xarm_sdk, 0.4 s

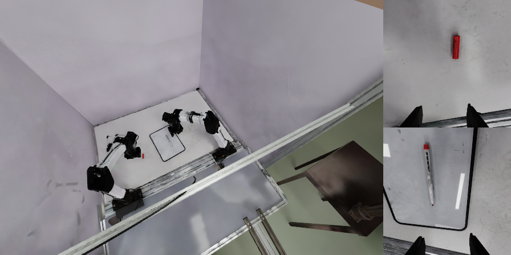R 283 -85 126, -3 16 -99, 10 -98 -16, 49. L 239 248 117, -1 1 -100, -26 -97 -1, 49. Camera -273 36 1136, 47 -23 -85, -43 -90 0
right.set_servo_cartesian([283.3, -84.9, 126.3, -170.7, 0.5, 6.0])
right.set_gripper_position(451)
left.set_servo_cartesian([239.2, 247.8, 116.8, -179.6, 0.5, -15.1])
left.set_gripper_position(450)

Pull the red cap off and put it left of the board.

finish()
